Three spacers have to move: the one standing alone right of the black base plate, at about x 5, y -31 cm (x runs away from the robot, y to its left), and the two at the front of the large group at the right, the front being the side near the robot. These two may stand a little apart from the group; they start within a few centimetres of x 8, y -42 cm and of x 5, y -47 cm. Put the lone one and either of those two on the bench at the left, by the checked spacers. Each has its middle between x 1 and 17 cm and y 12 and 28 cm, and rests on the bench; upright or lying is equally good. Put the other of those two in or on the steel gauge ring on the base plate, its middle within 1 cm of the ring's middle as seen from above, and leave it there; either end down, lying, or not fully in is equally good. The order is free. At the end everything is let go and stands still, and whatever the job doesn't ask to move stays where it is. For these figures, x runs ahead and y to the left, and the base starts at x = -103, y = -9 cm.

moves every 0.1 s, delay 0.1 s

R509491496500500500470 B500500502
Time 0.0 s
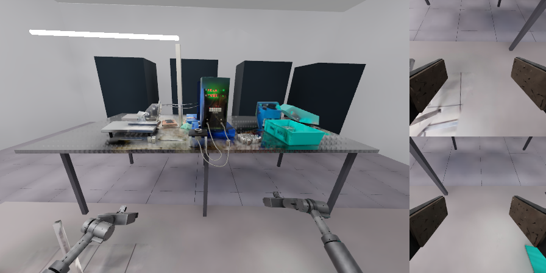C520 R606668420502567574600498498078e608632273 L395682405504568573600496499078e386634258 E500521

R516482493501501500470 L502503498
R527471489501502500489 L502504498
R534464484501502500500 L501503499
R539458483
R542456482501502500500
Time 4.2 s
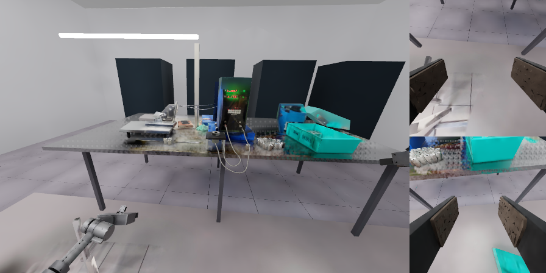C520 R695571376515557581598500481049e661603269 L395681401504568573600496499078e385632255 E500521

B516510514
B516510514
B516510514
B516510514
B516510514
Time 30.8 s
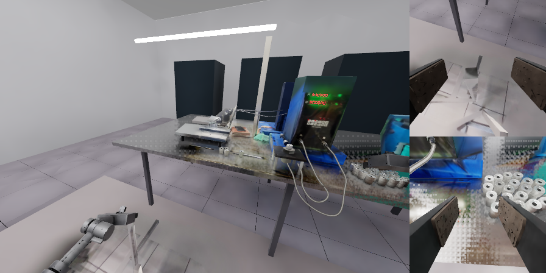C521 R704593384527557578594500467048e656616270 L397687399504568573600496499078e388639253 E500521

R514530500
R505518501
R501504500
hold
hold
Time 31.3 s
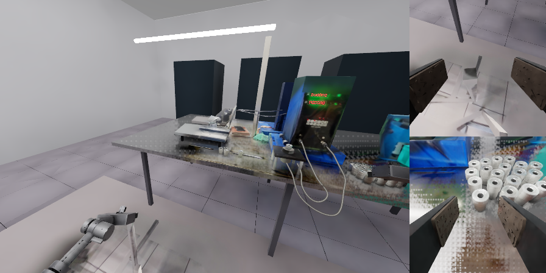C521 R708601384528558577594500465048e654619267 L397687399504568573600496499078e388639253 E500521

hold
R504508506
R507516513
R508517516
R507514518
R505510514
R503507510
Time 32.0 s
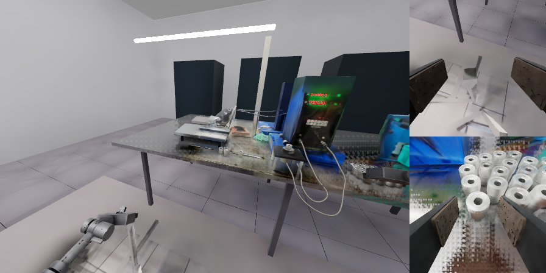C521 R711609391528558577594500465048e653619269 L397687399504568573600496499078e388639253 E500521

R501504505500500500470
R500501501500500500470
R500500500500500500488
R500500500500500500489
R500500500500500500489
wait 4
R499486497
R498473494
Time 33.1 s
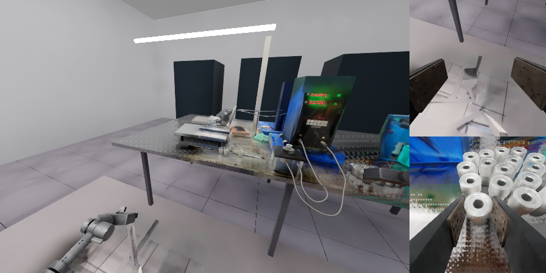C521 R711609392528558576594500465030e653618271 L397687399504568573600496499078e388639253 E500521

R494457491500499500490
R490446489500498500490
R474447494501494499490
R459454498501490499490
R448468505501487500490
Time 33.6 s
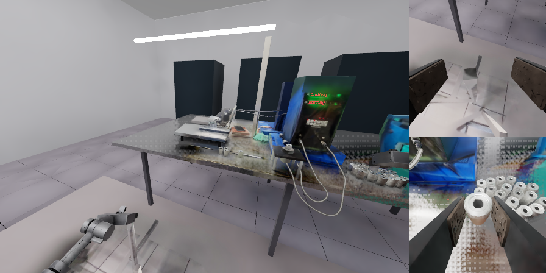C521 R700584388521558579597500474030e659611277 L397687399504568573600496499078e388639253 E500521

R441481511500485500490
R438489514500484500490
R438492515500484500490
R438495516500485500490
R437497518501485500490
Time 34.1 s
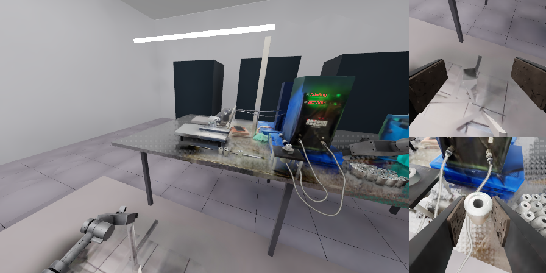C521 R671577395500558581600500500030e657608284 L397687399504568573600496499078e388639253 E500521

R438498520501486500490
R438501520500487500490
R439501521500489500490
R440501522500492500490
R440500524500496500490
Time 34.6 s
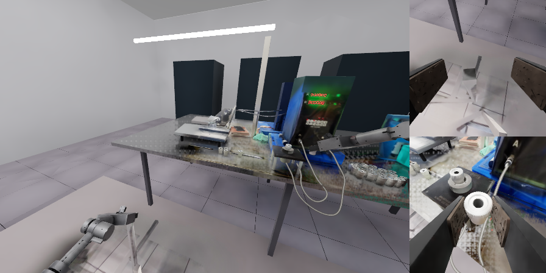C521 R638578407482558579597499523030e649608295 L397687399504568573600496499078e388639253 E500521

R440500525
R440501525
R440501525
R441502525
R441503526
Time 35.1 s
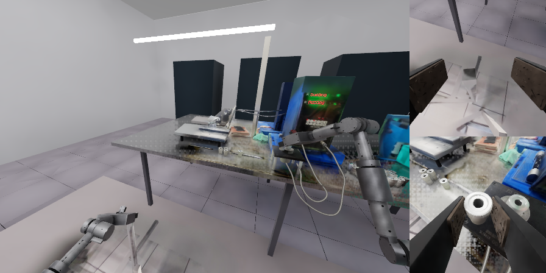C521 R606579421480558579597500525030e634607308 L397687399504568573600496499078e388639253 E500521

R443511528
R446517530
R452526532
R455532532
R466535524
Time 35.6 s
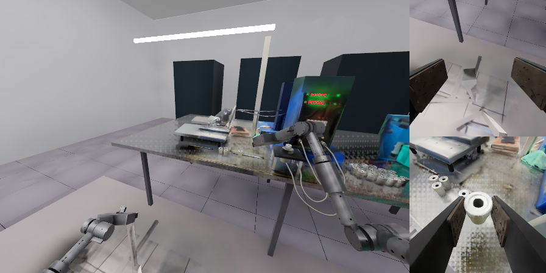C521 R578589438480558579597499525030e618607315 L397687399504568573600496499078e388639253 E500521

R476537517
R487534510
R495531504
R499522501
R500515499
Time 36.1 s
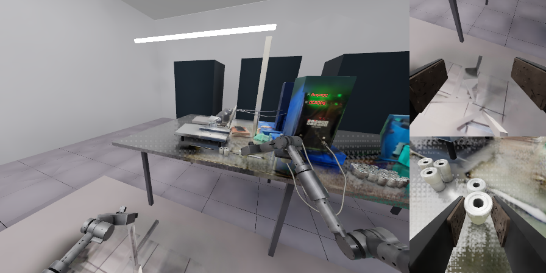C521 R569608445480558579597500525030e611611313 L397687399504568573600496499078e388639253 E500521

R499506500500500501519
R500502500500500500519
R500500500500500500506
hold
hold
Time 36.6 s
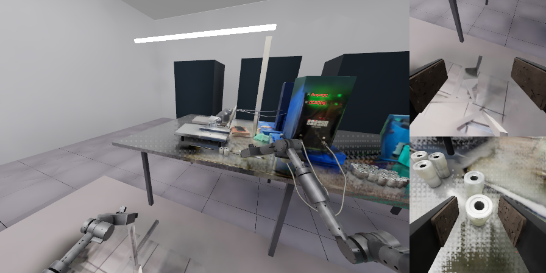C521 R570609445479558579597500525048e612612312 L397687399504568573600496499078e388639253 E500521

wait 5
R502488492
R505475484
R508463476
R509455471
R508462475
R506471481
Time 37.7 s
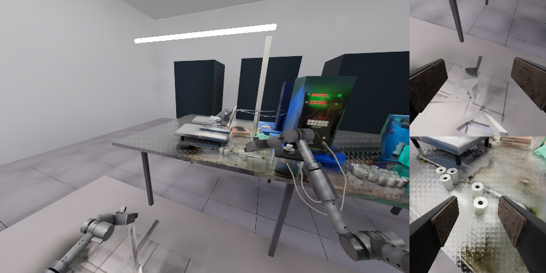C521 R571592434479558579597500526048e614611313 L397687399504568573600496499078e388639253 E500521

R503486491
R501497499
hold
hold
hold
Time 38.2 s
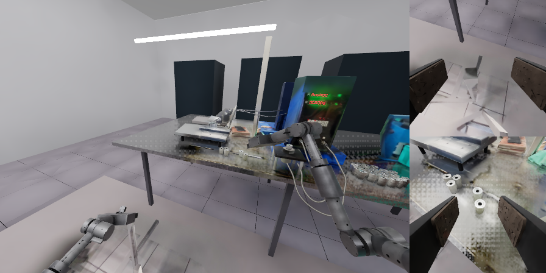C521 R572586430479557579597500526048e615609314 L397687399504568573600496499078e388639253 E500521

hold
hold
hold
hold
hold
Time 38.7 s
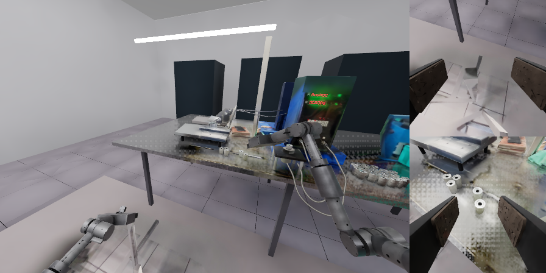C521 R572586430479557579597500526048e615609314 L397687399504568573600496499078e388639253 E500521

hold
hold
hold
hold
hold
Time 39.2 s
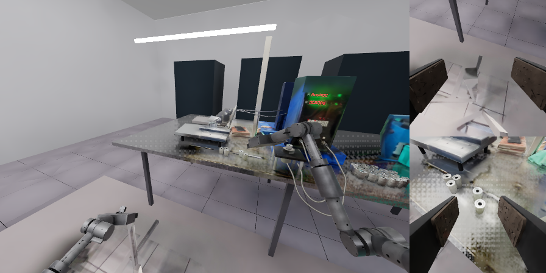C521 R572586430479557579597500526048e615609314 L397687399504568573600496499078e388639253 E500521

done
